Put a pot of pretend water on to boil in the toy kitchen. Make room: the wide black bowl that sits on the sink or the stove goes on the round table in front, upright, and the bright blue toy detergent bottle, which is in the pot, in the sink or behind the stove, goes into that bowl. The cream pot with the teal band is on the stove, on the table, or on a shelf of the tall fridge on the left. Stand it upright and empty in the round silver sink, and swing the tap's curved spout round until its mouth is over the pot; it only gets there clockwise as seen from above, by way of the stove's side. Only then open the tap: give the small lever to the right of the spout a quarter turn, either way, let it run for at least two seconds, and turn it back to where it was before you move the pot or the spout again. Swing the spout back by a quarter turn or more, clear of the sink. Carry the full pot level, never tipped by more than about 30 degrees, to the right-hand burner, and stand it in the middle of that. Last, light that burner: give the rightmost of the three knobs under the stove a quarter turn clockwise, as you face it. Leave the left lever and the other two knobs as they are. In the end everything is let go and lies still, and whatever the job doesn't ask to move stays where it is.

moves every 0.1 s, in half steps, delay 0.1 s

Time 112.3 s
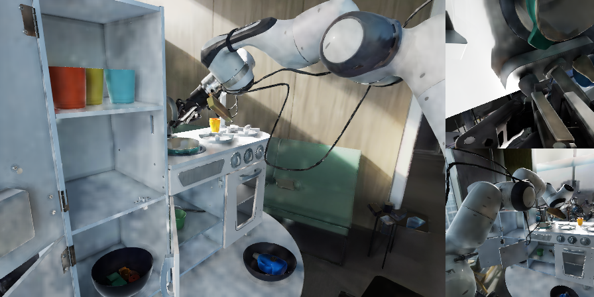C516 R456545481428570503452454426015e565488378

hold
hold
hold
hold
hold
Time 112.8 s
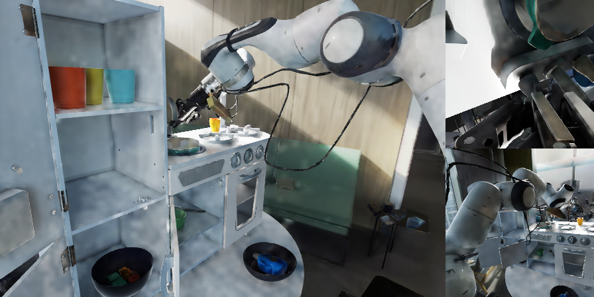C516 R456545481428570503452454426015e565488378

hold
hold
hold
hold
hold
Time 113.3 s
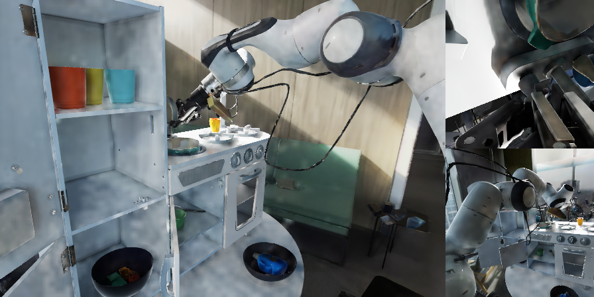C516 R456545481428570503452453426015e565488378

hold
R503504505510492500500
R506506509520482500500
R507506513529474500500
R507506515534468499500
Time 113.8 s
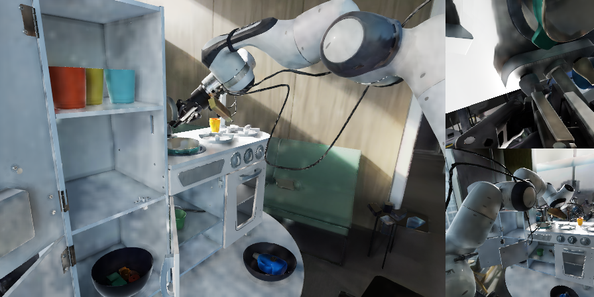C516 R457545482428570503456458421015e566488378

R505504515538464498500
R501502514540462497500
R500502516540462497500
R500500516540462497500
R498502519540462497500
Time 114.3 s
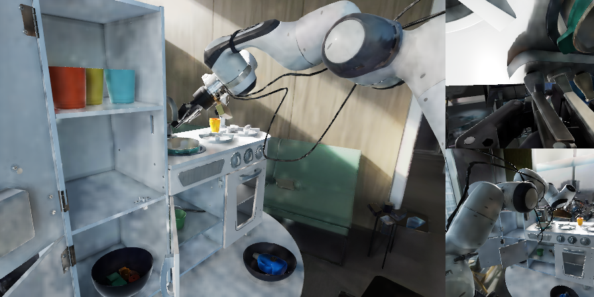C516 R458545483428569502476478405015e567489379

R498500519540462497500
R496500519541462499500
R496500519541462499500
R496502519543462499500
R496502517542462497500
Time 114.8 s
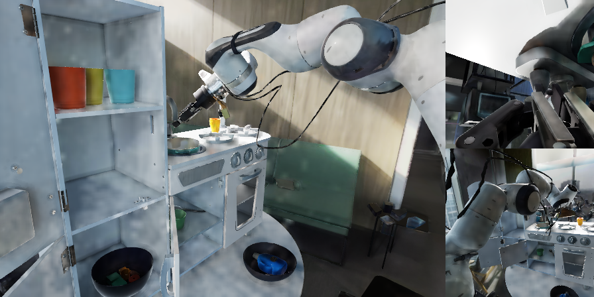C516 R458545485428569502502506400015e568491382

R494502518542462497500
R492500518540462497500
R492500518540460497500
R492500518541460499500
R492500520541462499500
